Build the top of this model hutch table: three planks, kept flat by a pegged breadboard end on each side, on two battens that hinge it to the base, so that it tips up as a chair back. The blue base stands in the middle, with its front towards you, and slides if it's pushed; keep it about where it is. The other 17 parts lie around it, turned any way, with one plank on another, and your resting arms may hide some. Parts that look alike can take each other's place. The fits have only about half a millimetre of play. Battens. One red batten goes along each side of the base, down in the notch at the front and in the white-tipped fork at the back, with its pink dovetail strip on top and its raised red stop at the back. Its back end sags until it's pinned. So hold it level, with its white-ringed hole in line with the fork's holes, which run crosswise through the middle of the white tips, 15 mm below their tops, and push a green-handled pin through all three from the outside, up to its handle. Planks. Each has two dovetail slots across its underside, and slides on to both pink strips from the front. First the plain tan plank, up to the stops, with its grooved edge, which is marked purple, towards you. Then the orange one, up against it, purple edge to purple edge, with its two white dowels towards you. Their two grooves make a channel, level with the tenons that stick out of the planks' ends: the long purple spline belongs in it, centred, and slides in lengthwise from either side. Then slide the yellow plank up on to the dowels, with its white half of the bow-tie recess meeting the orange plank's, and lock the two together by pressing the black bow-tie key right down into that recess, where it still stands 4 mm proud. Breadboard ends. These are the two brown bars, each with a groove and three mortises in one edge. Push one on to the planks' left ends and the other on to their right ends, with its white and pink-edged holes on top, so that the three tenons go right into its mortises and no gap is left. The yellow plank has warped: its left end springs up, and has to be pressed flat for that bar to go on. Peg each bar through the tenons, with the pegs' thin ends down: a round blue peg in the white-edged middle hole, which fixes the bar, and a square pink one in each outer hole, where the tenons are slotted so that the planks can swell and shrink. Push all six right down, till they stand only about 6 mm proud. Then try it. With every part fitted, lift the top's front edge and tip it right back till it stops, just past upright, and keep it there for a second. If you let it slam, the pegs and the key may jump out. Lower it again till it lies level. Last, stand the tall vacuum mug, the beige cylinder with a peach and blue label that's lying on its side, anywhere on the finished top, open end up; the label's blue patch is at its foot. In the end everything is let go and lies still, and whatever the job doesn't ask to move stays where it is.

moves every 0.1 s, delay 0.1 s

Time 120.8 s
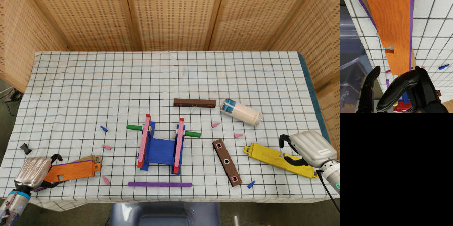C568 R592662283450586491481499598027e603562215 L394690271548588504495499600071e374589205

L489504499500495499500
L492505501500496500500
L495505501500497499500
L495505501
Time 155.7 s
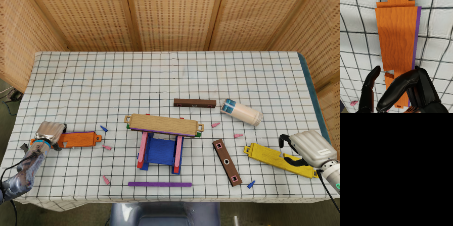C568 R592662283450586491481499598029e603562215 L384706305517598486497515599071e386599237

L500504499
hold
hold
hold
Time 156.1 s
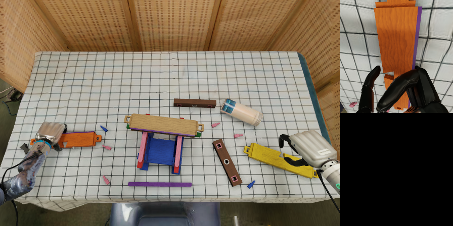C568 R592662283450586491481499598029e603562215 L384707305517598486497515599071e386600236

hold
L500500500500500500471
L500500500500500500471
L500500500500500500489
L500500500500500500488
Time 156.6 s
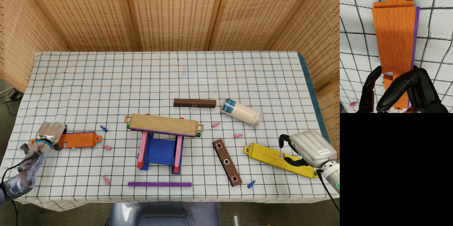C568 R592662283450586491481499598029e603562215 L384707305517597486497515599063e386599237

L500500500500500500488
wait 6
L500487501
L501474502
L499456505
L498447504
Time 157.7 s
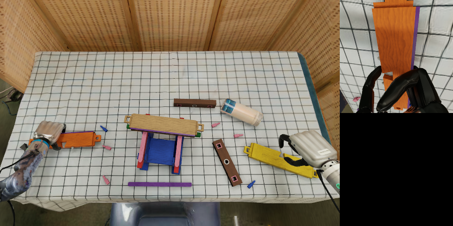C568 R592662283450586491481499598030e603562215 L385699304518597485497516599063e386590237

L503442506
L509442508
L521446513501502500490
L528450516
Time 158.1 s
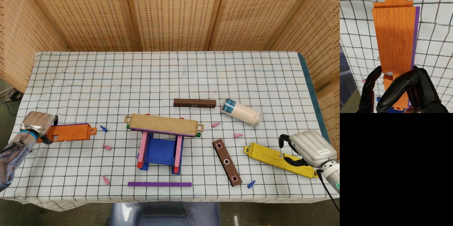C568 R592662283450586491481499598030e603562215 L388680306518597485497516599063e387573238

L536456517501503501490
L539459518501503501490
L536468515
L533475512501502500490
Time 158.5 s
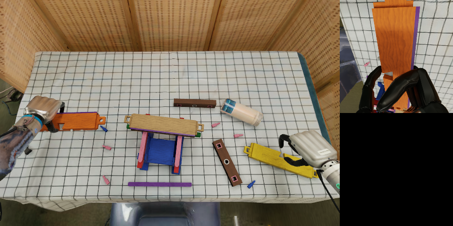C568 R592662283450586491481499598030e603562215 L402664312517597485500515599063e396559243

L531480509
L519486506
L520488504501501500490
L525487502
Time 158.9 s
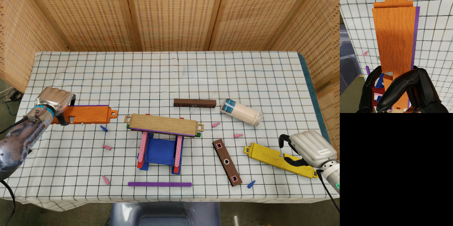C568 R592662283450586491481499598030e603562215 L413657315517597484502515599063e405552246

L535484504501502501490
L522489503
L522493498501502500490
L527495493
